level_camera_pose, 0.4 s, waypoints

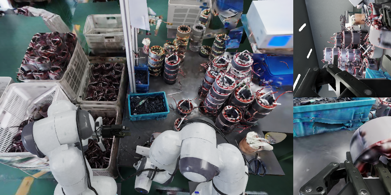R 31 1108 420, 17 38 91, 98 1 -19, 28. L -106 973 427, 100 0 2, 0 100 0, 80. Camera 1163, -1 82 57, 100 1 0
R508777355517538591598501481028 L473743357600500502500600500080

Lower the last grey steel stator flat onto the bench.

R508763355518544588598500480000
